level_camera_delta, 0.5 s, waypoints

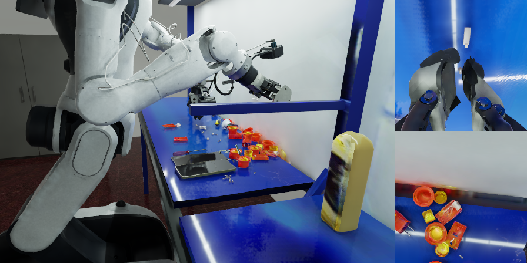R 231 135 778, 76 59 29, 38 -3 -92, 120. L 0 289 1178, 0 100 2, -96 0 -27, 3. Camera 324, 0 29 96, 100 -1 0

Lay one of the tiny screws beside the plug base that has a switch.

L448500461502438504497
